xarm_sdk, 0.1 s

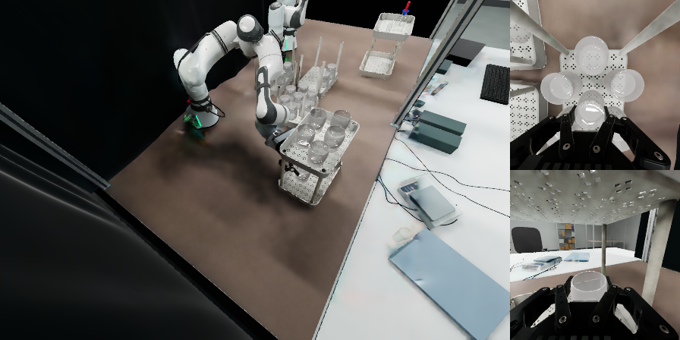R 704 -633 115, 91 -39 -11, -39 -92 0, 69. L 157 48 110, 0 0 -100, -100 -8 0, 60. Camera 854 -1148 861, -37 44 -82, 83 56 -7
right.set_servo_cartesian([704.4, -633.5, 115.0, 178.8, -84.0, -22.0])
right.set_gripper_position(668)
left.set_servo_cartesian([156.8, 47.7, 110.4, -180.0, -0.1, -85.6])
left.set_gripper_position(575)

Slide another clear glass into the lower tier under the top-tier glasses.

right.set_servo_cartesian([741.1, -647.3, 102.0, 179.4, -83.7, -22.4])
right.set_gripper_position(282)
left.set_servo_cartesian([156.1, 49.3, 115.3, -180.0, -0.1, -85.6])
left.set_gripper_position(192)
